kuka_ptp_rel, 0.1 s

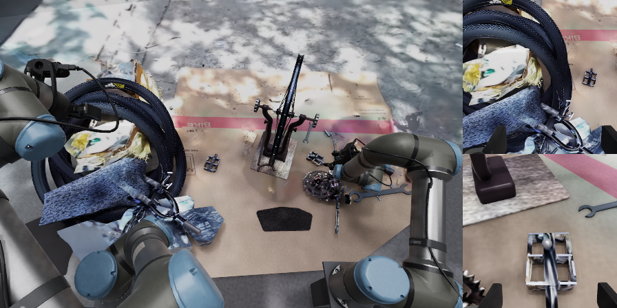R joints -105 -166 -88 6 131 -58, 676 -524 84, 46 56 -69, 77 -64 0, 87. L joints -45 -53 -110 -86 71 40, 373 441 766, 48 -1 -88, 0 -100 2, 88. Camera -101 22 1313, 55 0 -84, 1 -100 0

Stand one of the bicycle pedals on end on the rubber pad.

R: PTP_REL {A1 1.15, A2 -1.88, A3 2.47, A4 0.38, A5 -0.10, A6 1.61}
